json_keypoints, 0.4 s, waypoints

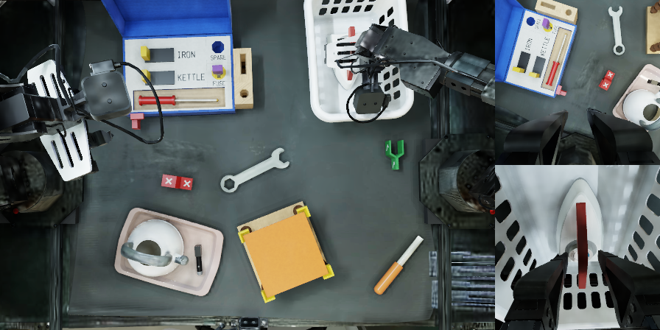R 269 -215 69, 26 1 -96, -5 100 0, 35. L 83 223 280, 9 -24 -97, -94 -34 0, 21. Camera 0 -2 857, 4 1 -100, 0 -100 -1
{"right": {"points": [236.9, -216.0, 185.1, 270.1, -242.1, 69.4, 267.1, -186.9, 69.3]}, "left": {"points": [72.5, 251.5, 396.5, 63.3, 215.6, 280.5, 102.2, 229.5, 280.5]}}

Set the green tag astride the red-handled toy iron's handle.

{"right": {"points": [240.2, -218.1, 190.9, 273.9, -244.4, 75.3, 271.3, -188.7, 75.4]}, "left": {"points": [73.7, 250.5, 395.9, 64.3, 214.8, 280.0, 102.5, 228.3, 279.8]}}
